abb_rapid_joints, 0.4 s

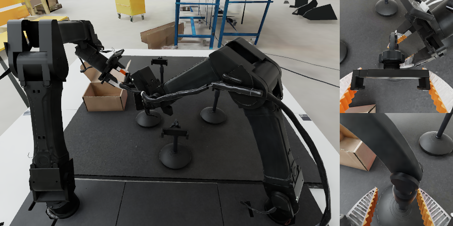R joints 56 121 79 2 24 22, 394 110 115, 75 29 -59, 33 -94 -5, 50. L joints 4 123 110 -82 49 97, 405 177 197, -3 -76 -65, -100 4 0, 73. Camera -207 -4 561, 76 2 -65, 2 -100 0
T_ROB_R: MoveAbsJ [56.5,120.7,78.7,1.7,24.4,22.1], vmax, fine, tool0;
T_ROB_R: g_MoveTo 50.3;
T_ROB_L: MoveAbsJ [4.2,122.6,109.6,-82.1,48.9,97.3], vmax, fine, tool0;
T_ROB_L: g_MoveTo 73.1;

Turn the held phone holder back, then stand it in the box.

T_ROB_R: MoveAbsJ [57.8,121.1,79.8,2.8,32.6,21.5], vmax, fine, tool0;
T_ROB_R: g_MoveTo 49.6;
T_ROB_L: g_MoveTo 57.6;
